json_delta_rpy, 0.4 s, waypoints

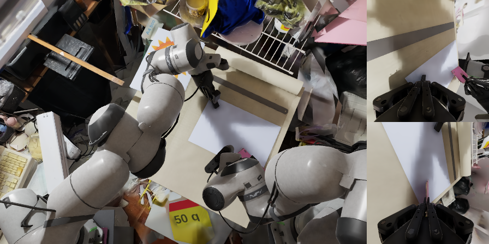R 219 -231 55, 41 -47 -78, 51 -60 62, 4. L 471 -132 15, -55 -39 -74, -59 -44 67, 0. Camera 3 14 1207, 32 -1 -95, -3 -100 0

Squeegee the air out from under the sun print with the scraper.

{"right": {"position": {"x": -89.0, "y": 33.0, "z": -10.0}, "rotation": {"roll": 0.6, "pitch": 1.1, "yaw": -1.0}, "grip": 0.00}, "left": {"position": {"x": 4.4, "y": -1.4, "z": -11.1}, "rotation": {"roll": 0.1, "pitch": -0.4, "yaw": 0.4}}}
